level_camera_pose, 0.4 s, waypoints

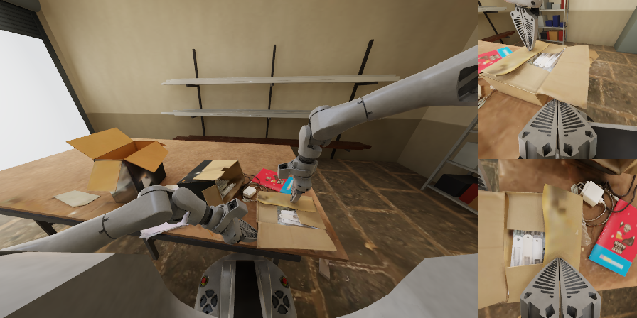R 256 464 482, 2 99 14, 14 -14 98, 0. L 73 510 335, 73 67 16, 20 1 -98, 0. Base. Camera 566, 0 45 89, 100 0 0
R564616370502599514514486598000 L518627334573567516520501402000 B500500500

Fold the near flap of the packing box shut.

R565616370503599514514486598000 L519623331574566514519500402000
